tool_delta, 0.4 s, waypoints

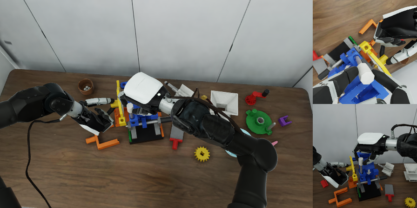R -81 711 333, -26 96 10, -86 -27 43, 19, tips -2 136 179, -6 173 175, -16 123 108, -30 128 112, -51 130 118. L -155 811 396, 68 13 72, -4 99 -14, 24, tips 46 140 167, 44 181 163, 39 129 100, 54 131 101, 76 130 103. Camera 1005, 0 90 44, 100 0 0

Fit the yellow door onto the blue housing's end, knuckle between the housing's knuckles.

R500500500500500500481t500500500i500500500m500500500 L504500504500500500476t500500500i500499500
